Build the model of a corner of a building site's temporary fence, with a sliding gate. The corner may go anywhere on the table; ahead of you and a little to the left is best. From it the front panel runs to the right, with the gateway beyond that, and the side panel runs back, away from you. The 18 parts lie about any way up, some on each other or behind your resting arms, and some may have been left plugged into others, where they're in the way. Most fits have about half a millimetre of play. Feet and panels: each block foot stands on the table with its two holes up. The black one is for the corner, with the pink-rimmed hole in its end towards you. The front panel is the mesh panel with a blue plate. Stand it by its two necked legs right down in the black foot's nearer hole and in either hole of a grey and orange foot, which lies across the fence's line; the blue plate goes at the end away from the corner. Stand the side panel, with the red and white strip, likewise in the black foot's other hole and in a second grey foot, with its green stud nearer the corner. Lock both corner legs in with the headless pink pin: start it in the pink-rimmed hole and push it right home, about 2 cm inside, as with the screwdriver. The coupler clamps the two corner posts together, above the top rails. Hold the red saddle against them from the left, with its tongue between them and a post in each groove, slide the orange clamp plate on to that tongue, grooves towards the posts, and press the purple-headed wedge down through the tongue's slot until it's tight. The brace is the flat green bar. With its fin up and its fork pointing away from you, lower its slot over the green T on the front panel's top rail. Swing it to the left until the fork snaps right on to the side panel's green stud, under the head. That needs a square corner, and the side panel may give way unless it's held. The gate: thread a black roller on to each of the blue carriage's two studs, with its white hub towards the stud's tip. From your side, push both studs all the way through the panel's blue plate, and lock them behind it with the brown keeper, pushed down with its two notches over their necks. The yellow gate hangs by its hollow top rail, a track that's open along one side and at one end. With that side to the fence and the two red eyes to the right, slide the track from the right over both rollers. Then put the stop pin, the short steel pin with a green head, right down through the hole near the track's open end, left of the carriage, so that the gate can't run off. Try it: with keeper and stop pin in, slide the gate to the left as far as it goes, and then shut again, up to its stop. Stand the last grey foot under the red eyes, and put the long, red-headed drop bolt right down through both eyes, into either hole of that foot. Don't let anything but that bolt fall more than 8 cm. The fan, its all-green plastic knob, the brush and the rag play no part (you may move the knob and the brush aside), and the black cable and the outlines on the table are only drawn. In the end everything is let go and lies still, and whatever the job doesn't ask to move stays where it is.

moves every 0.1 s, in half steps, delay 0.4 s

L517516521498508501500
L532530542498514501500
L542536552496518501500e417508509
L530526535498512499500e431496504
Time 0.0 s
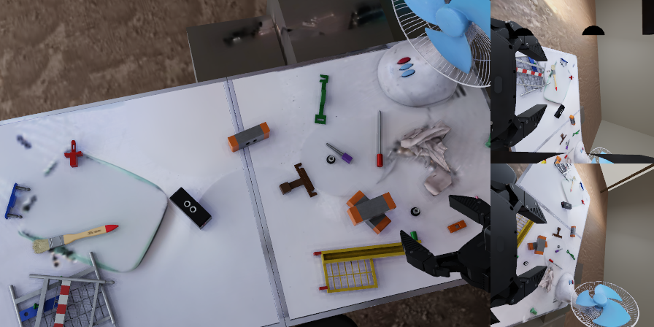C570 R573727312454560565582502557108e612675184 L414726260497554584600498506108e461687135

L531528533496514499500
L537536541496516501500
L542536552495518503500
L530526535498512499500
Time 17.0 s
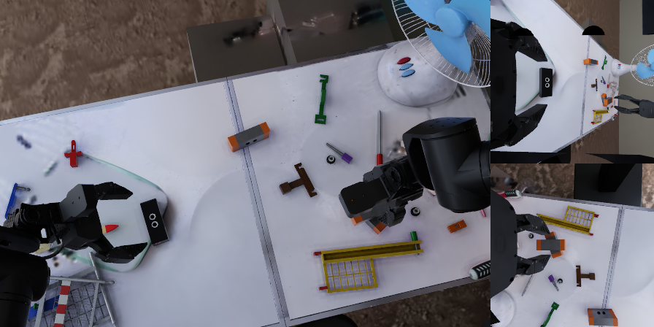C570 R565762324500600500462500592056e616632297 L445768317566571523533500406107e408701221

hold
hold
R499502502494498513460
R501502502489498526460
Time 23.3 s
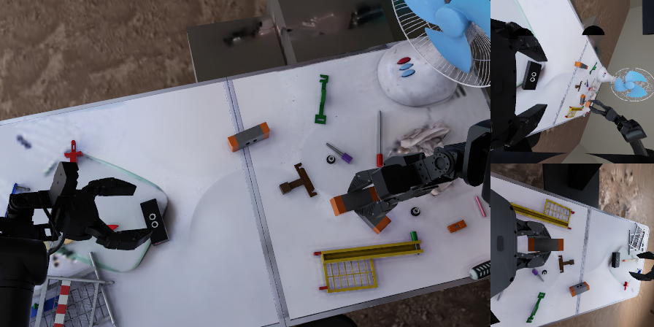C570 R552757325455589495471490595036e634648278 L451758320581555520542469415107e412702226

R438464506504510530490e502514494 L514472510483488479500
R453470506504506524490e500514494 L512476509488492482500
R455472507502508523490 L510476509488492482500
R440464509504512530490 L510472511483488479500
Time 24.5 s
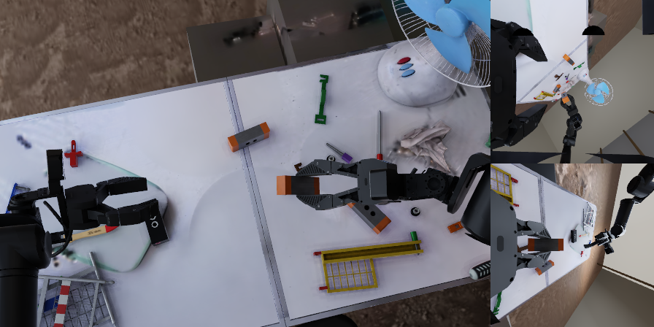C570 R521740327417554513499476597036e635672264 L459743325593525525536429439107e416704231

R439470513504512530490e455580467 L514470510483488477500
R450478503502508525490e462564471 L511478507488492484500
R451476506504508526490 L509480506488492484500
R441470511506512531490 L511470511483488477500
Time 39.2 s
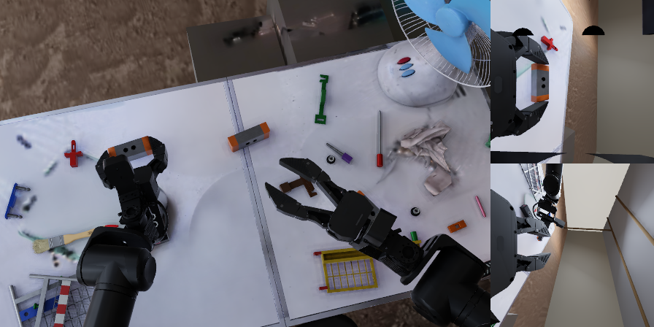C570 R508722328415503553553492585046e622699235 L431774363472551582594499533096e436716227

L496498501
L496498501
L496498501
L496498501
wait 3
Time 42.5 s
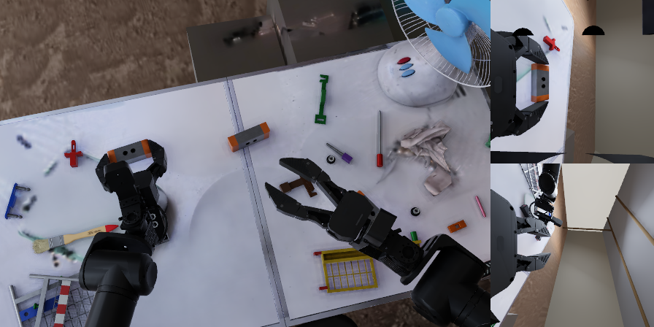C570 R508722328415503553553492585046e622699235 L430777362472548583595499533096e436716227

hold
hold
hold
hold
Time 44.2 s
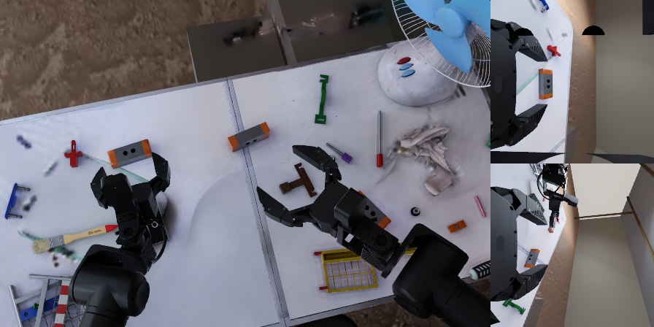C570 R506737338426523564565498576105e616705239 L431770353474549583595500530107e427716216

R481548547481518487500 L485490496
R485532542486514492500 L506498502
R483532541486514492500
R488548546483518487500
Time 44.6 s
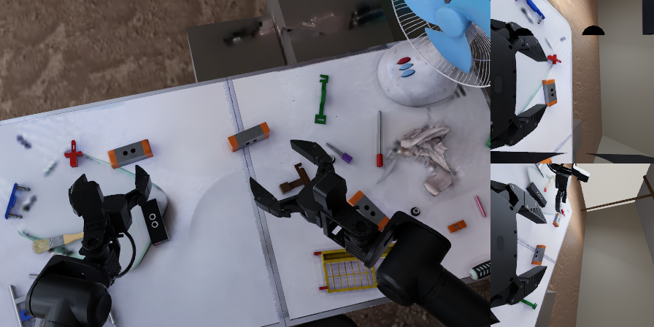C570 R504745345435535567572501569108e609709243 L423767346485554583598500518107e417711210

R484532537488512491500
R483530539488512491500
R487540540484516490500
R482536539484514492500
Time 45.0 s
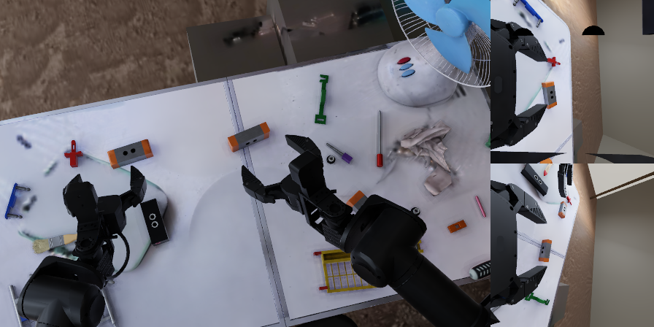C570 R503755353447549569580502560108e598715248 L422766346485554583599501517107e415710209

R489518524491508496500
R494512523495506497500
R496518522493508494500e481494534
R494518523493508494500e482492539
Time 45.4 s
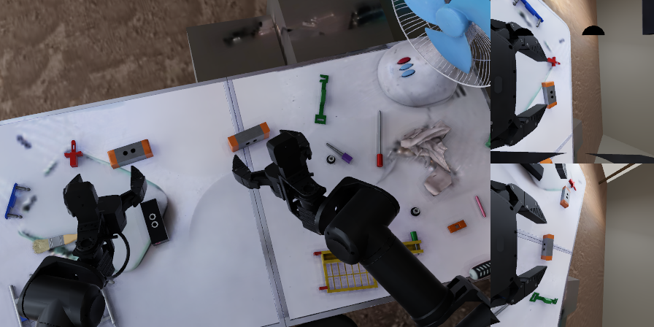C570 R500764360458560568586502551108e586718255 L422766346485554583599501517107e415710209

R495514519495504497500
R496512515495504497500
R497508512497504497500
R496504514496504499500
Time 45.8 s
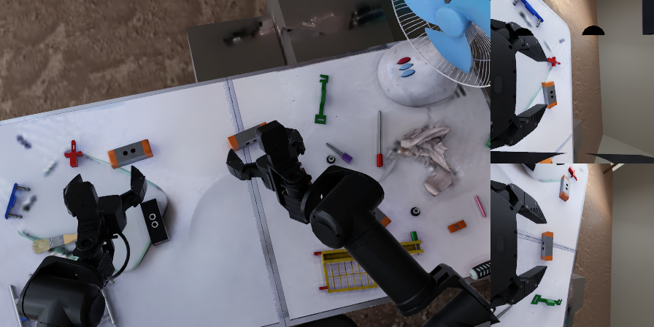C570 R499768364465566567589501546108e579718260 L422766346485554583599501517107e415710209

R499508512497504497500e500492525
R499506512e503490528
R499506512499502498500
R500506508
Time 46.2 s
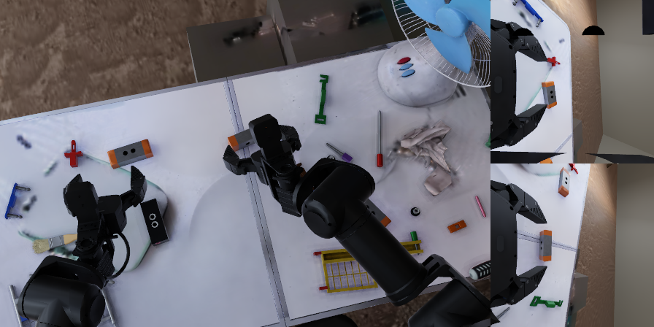C570 R498770366468569565590501544108e576717264 L422766346485554583599501517107e415710209

R497500505
hold
Re504496509
Re504496509
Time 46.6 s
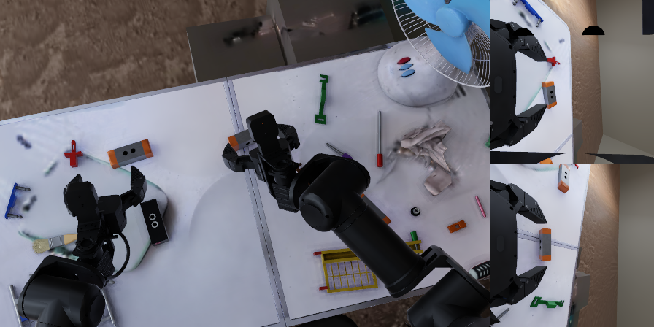C570 R498772368470570564591500542108e576716267 L422766346485554583599501517107e415710209

R503498505
R501498504
hold
hold
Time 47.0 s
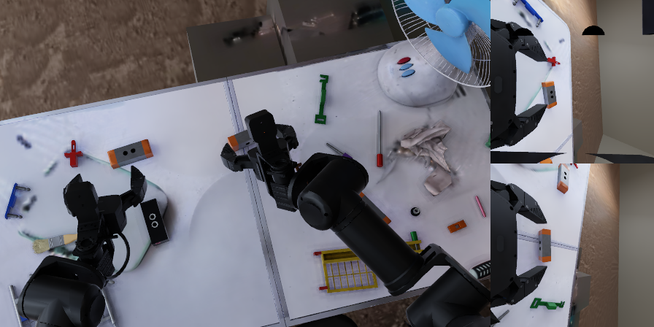C570 R498772368470571564591501542108e575715268 L422766346485554583599501517107e415710209

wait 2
R497510510
R493520517
R491522518
R491512512
R494508509e501490519
R494508509e503490521
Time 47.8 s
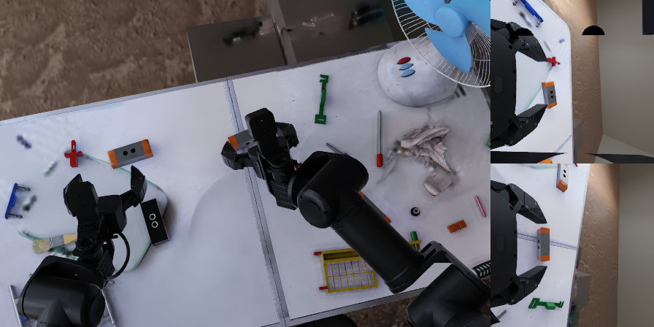C570 R498773369470571564591500541108e575715269 L422766346485554583599501517107e415710209

R499510510
R498508508
R497506505
R494506507
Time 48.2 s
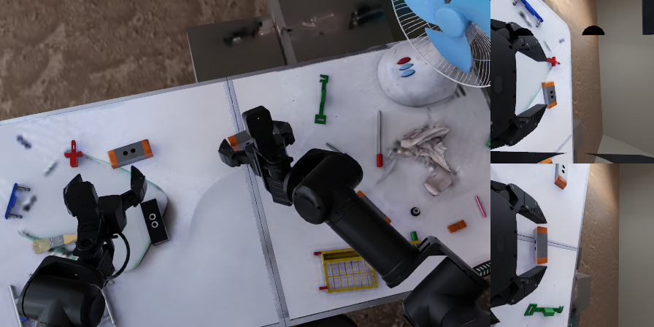C570 R496776372470571564591501541108e574714271 L422766346485554583599501517107e415710209

R492508506
R495506505e502492517
R496502501500500500460e504492516
R501500504501500498460
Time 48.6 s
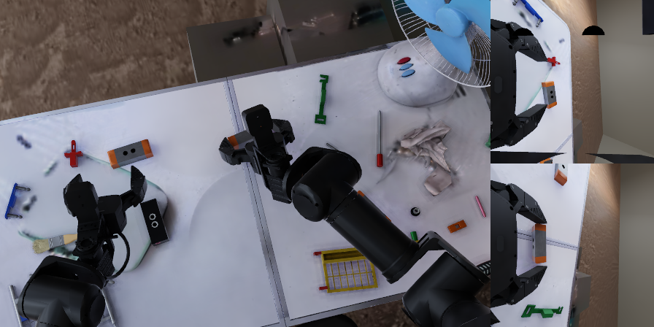C570 R496778373471571564591500541108e574713273 L422766346485554583599501517107e415710209

R499500502500500500460
R500500500500500500460
R499500498500500500460
R499500498500500500460
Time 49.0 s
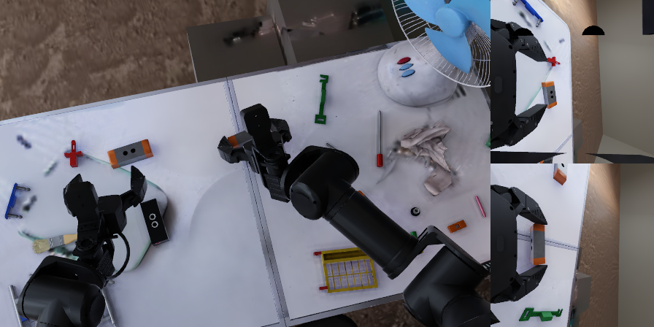C570 R495779374471571564591500541100e574712275 L422766346486554583599501517107e415710209

hold
hold
hold
hold
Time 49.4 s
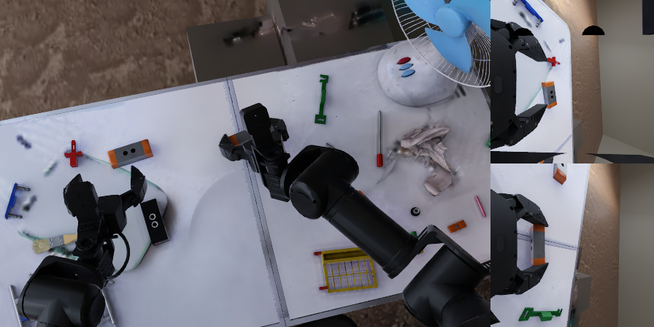C570 R495779374471571564591500541096e574712276 L422766346486554583599501517107e415710209

R498474499 L523486500507504512500
R498450499498500501490 L546472500516508527500
R492434500492498514490 L557478496514510524500
R485436496488498524490 L547488494509510519500
R488448497488500524490 L536484497509508519500
R489462493486500521490 L536484497509506519500
R491466494487498519490 L542480497513508522500
R491464496489498520490 L550476497516510525500
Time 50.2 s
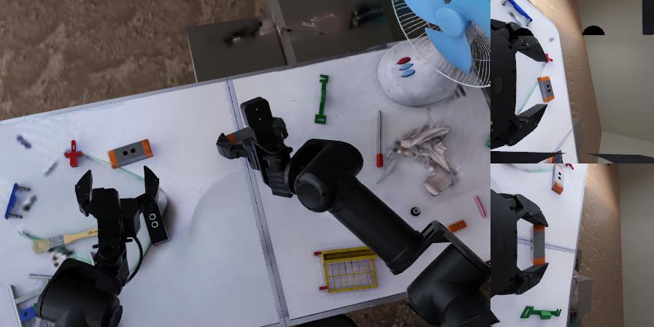C570 R493771372466572560590507542096e575711276 L429762346482544588598515512107e416711208

R489460493486500523490 L555474496516512527500
R486458490483500526490 L559472497515512529500
R482452489482498530490e514492508 L558468499518512532500e516510502
R479448486479498532490e514492510 L562470500518512532500e517510505
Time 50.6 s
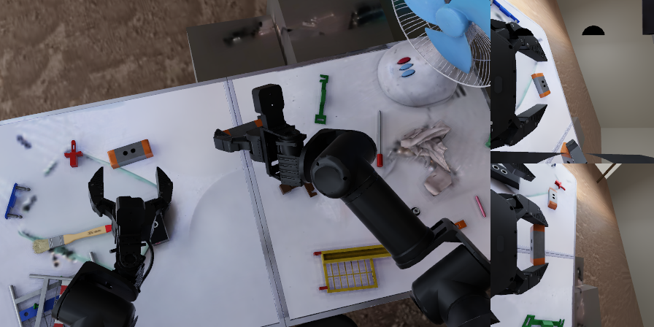C570 R490763369454572552587525542096e578711277 L437757346481533592595530509107e417712208

R484448490480498530490 L559476495517512529500
R484446492480498530490 L557476496517512531500
R484448492482500530490 L554472498517512531500
R481450493482500530490 L556474498517512531500
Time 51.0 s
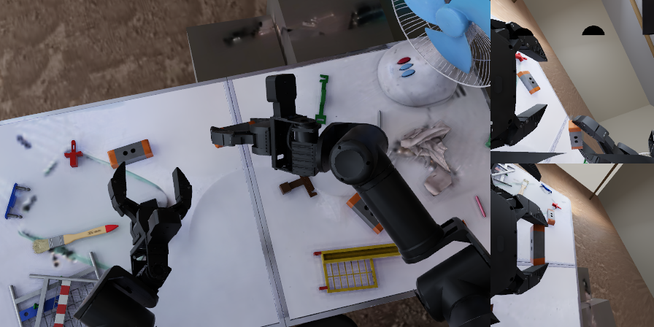C570 R486756365439568541579547539096e579710277 L448750346483516597586550507107e419713209

R484460492483498525490 L552476499515510529500
R489468493486498521490 L550478499513510528500
R486462496488500522490 L542480499512508524500
R487466494487500519490 L535482499511506520500e511504507
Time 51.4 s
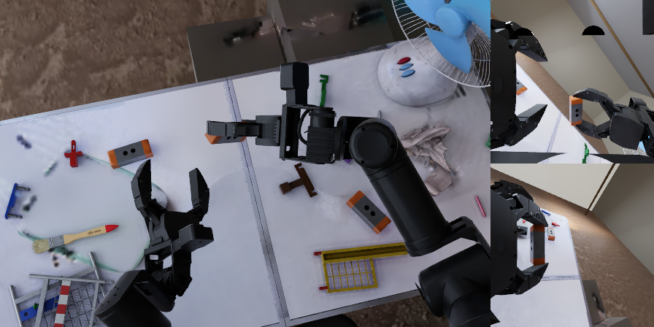C570 R482746361425559530567567532096e580710278 L460744345490501599573568507107e421714211

R484460490484498523490e506494508 L531486500510506517500e509504504
R484456492483498525490e508494508 L523492498507506514500
R489466495487500519490 L517496498505504514500
R494482498493500511490 L517492498505504512500
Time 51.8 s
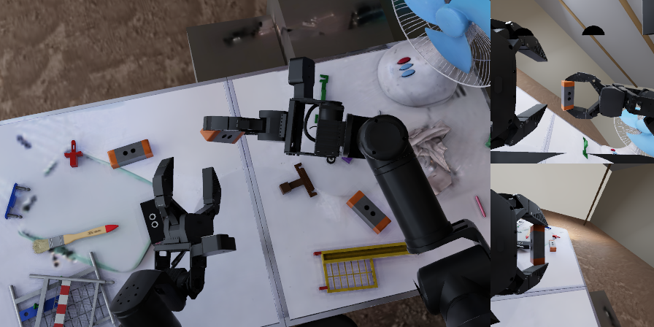C570 R479740358417551523555580525096e579709278 L470738345497489599560579510107e422714214

R499490502 L519492499505504512500
R501494504 L518492501506504510500
R501492504 L515494500504502507500
R501492504e513494506 L510496501504502507500
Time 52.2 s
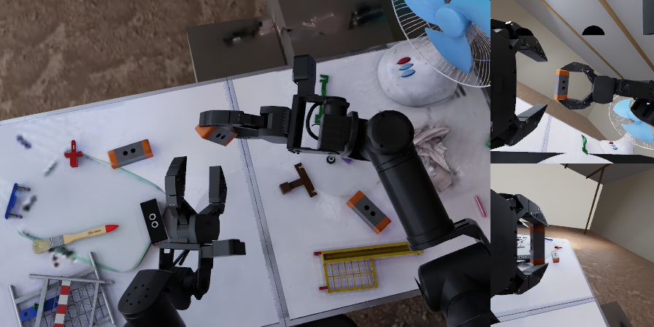C570 R476734356410541517544588517096e579709279 L475736345503484599552585513107e423714216

R501492504e515494506 L508496500502502507500
R499494502 L508496500502502507500
R498492501 L509496498503502505500
R499492504 L509496498503502505500
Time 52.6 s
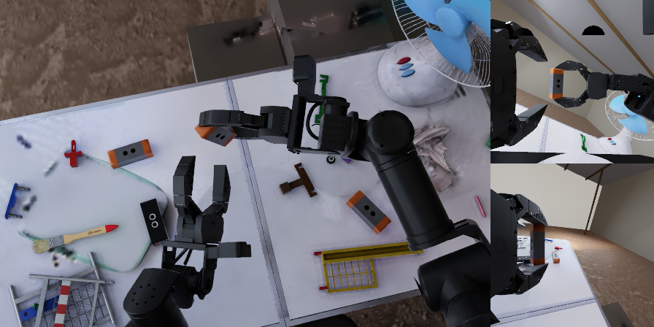C570 R476733356410540517543589516096e579709279 L478734345506480598547587515107e423714217

R499492504 L504498499
R499494504
R499494504
R499492504
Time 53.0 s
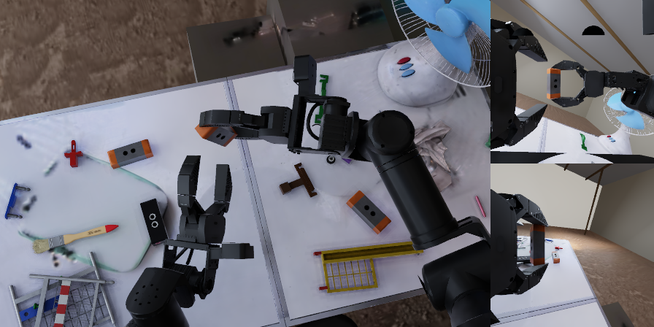C570 R476733356410540517543589516096e581708280 L480733345508479597543589516107e423713218

R499492504
R499492504
R499492504
R499492504
R499494504
R499496502
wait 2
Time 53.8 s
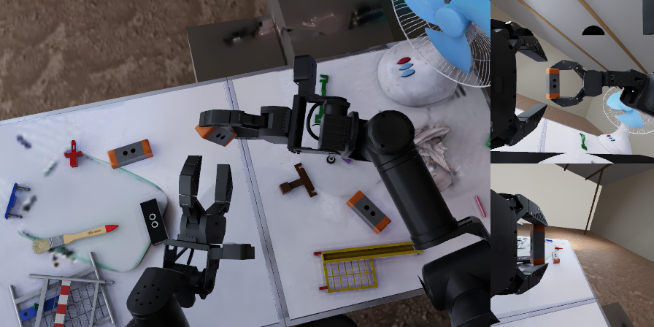C570 R476733356410540517543589516096e581708280 L481733345509478597542589516107e423713218

hold
L504496516
L507492527
L507490529
L503494521
L502496517
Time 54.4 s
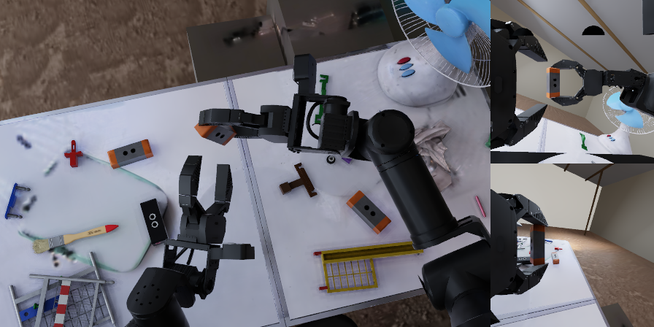C570 R476733356410540517542589516096e581708280 L481733345509478597542589516107e424713218

L502496515501502498500
L502496515
L499498510
L502496509
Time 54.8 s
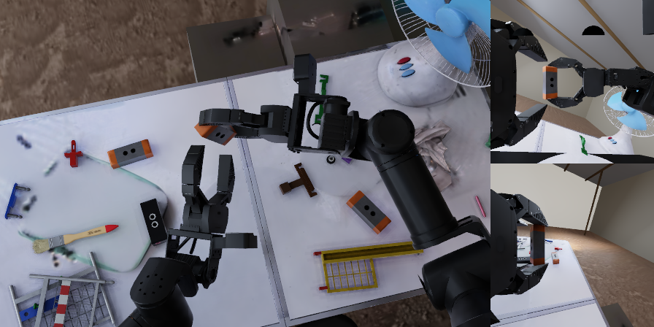C570 R476733356410540517542589516096e581708280 L482731350509478597542589516107e425713222

L501498511
L501496513
L499498510
L500498506501500498460
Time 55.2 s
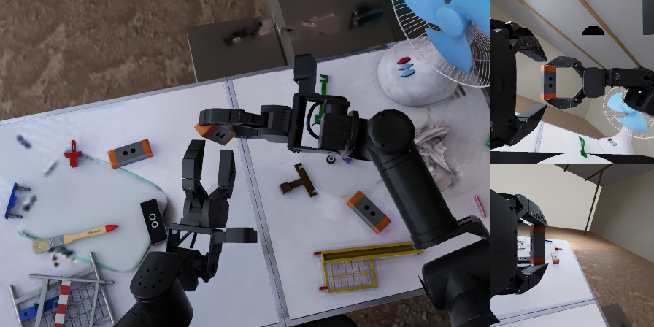C570 R476733356410540517542589516096e581708280 L482731352509478597543589516107e426713224

L499498502501500498460
L500498500500500500460
L500500500498500499460
L500500500498500499460
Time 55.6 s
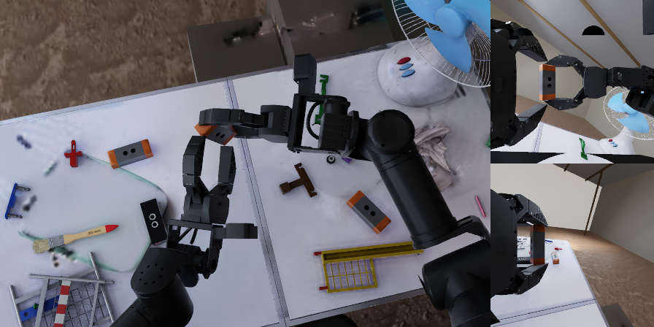C570 R476733356410540517542589516096e581708280 L482731354509478597543589516105e427713225

L500500500498500499460
hold
hold
hold
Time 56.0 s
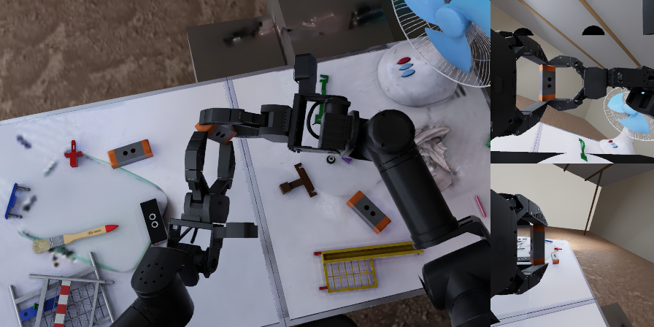C570 R476733356410540517542589516096e581708280 L482730354509477597543589517096e427713225

hold
R500500500500500500514
R500500500500500500512
R500500500500500500511
R500500500500500500506
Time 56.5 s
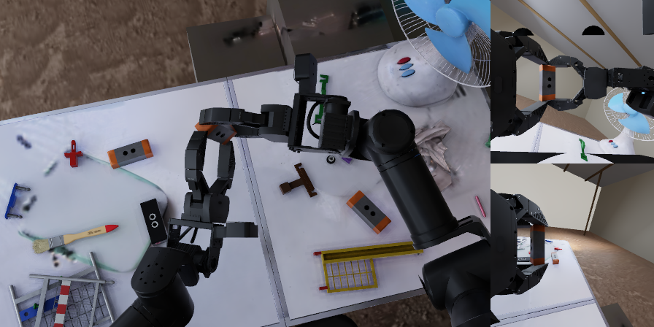C570 R476732356410540517542589516096e581708280 L482730354509478597543589516096e427713225

hold
hold
hold
hold
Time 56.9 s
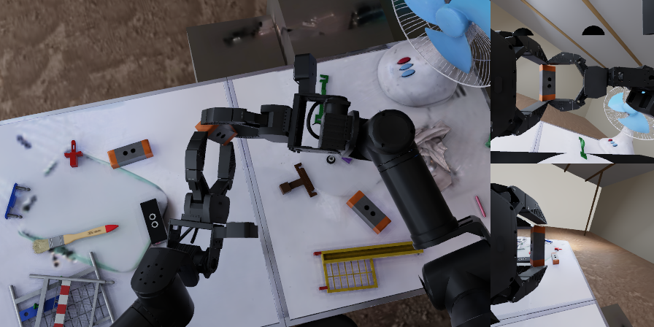C570 R476732356410539517542589517107e581708280 L483731354509479597543589515096e427713225

R517496498
R530490496
R538490498
R523496500
R519498499
R518496496
